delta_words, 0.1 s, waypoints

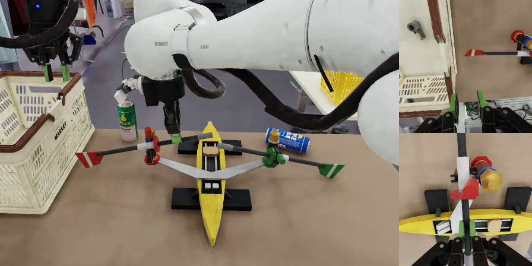R -52 438 632, 11 99 -1, -1 1 100, 10. L -324 286 653, 1 98 -21, 100 0 5, 32. Camera 585, 1 56 83, 100 -2 0

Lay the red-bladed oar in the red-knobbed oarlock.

R left 3 down 19 away 5 tipright 1 close 10 L down 1 tipaway 0 open 1
